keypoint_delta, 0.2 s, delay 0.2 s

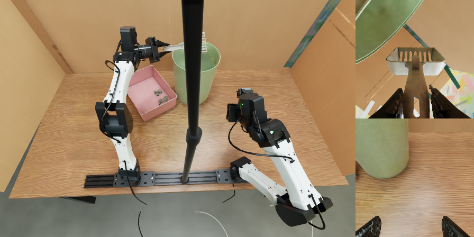R 245 600 420, -2 58 81, 100 0 2, 50. L -43 511 677, 88 18 44, -19 -72 67, 21. Camera 909, 0 86 52, 100 0 0

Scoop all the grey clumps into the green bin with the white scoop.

R500500500496500500505500500 L506490493504516487497484515
